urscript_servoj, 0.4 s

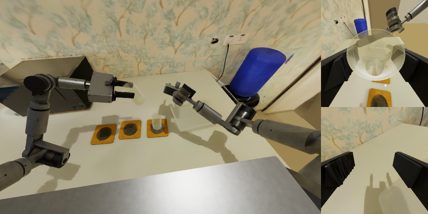R joints 144 -90 -114 -79 -21 82 78, 681 -184 190, 88 -18 -44, -34 -89 -30, 72. L joints 44 89 -89 -101 -67 79 32, 506 82 345, 10 -93 -35, -99 -8 -7, 61. Base. Head -8 49. Camera 85 -9 683, 65 -8 -75, -13 -99 -1
servoj([2.5049, -1.5700, -1.9811, -1.3801, -0.3607, 1.4366, 1.3529]) # right
rq_move(0) # right
servoj([0.7711, 1.5525, -1.5535, -1.7691, -1.1711, 1.3711, 0.5545]) # left
rq_move(38) # left
set_base([0.000, 0.000, 0.0000])
set_head([-0.1390, 0.8502])

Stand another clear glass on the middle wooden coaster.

servoj([2.5356, -1.5113, -1.5893, -1.1842, -0.2077, 1.6618, 1.7163]) # right
rq_move(83) # left
set_base([0.000, 0.000, -0.0003])
set_head([-0.1380, 0.8485])
